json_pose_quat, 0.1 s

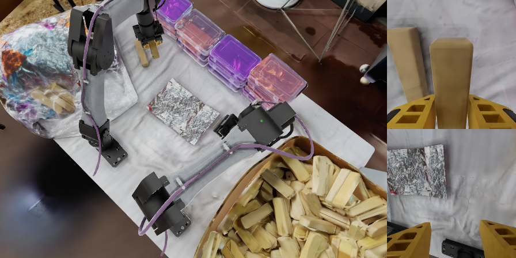R 290 -149 204, 6 33 -94, 9 -94 -32, 46. L 387 321 58, -1 0 -100, 90 -44 -1, 26. Camera 98 -202 893, 19 19 -96, 71 -71 0
{"right": {"position": [0.290, -0.149, 0.204], "rotation": [0.166, -0.985, -0.041, -0.038], "gripper": 0.046}, "left": {"position": [0.387, 0.321, 0.058], "rotation": [0.003, -0.849, -0.529, 0.005], "gripper": 0.026}}

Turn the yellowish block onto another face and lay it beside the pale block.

{"right": {"position": [0.285, -0.151, 0.197], "rotation": [0.171, -0.984, -0.043, -0.002], "gripper": 0.047}, "left": {"gripper": 0.015}}
